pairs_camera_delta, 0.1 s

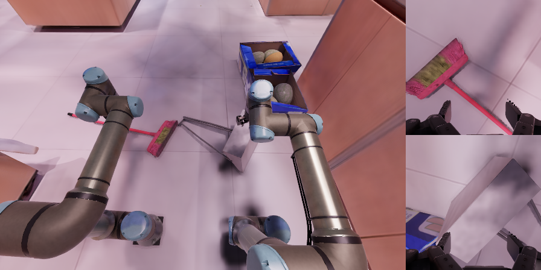R 233 -64 846, 14 25 96, -96 27 7, 77. L -413 -83 908, -5 44 90, -89 40 -25, 76. Camera 1058, 0 -56 -83

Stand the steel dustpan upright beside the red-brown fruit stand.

R: position x=-65 y=-21 z=+26 rotation rx=-4.2 ry=+2.8 rz=-7.2 grip=-8 | L: position x=-33 y=-11 z=+62 rotation rx=-6.4 ry=-3.1 rz=-12.3 grip=-8
